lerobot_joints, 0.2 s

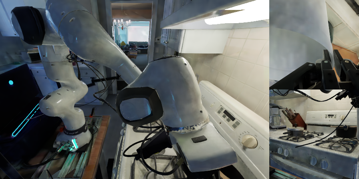R joints -17 2 -21 -124 -19 156 26, 518 -416 241, 30 -43 -85, 75 66 -7, 7. Camera 348 -495 582, 1 89 -46, 100 -1 0
{"j1.pos": -16.5, "j2.pos": 1.5, "j3.pos": -21.4, "j4.pos": -123.9, "j5.pos": -19.0, "j6.pos": 156.1, "j7.pos": 25.7, "grip.pos": 8}

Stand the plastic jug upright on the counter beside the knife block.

{"j1.pos": -16.2, "j2.pos": -4.2, "j3.pos": -21.2, "j4.pos": -123.6, "j5.pos": -17.0, "j6.pos": 151.6, "j7.pos": 19.6, "grip.pos": 0}
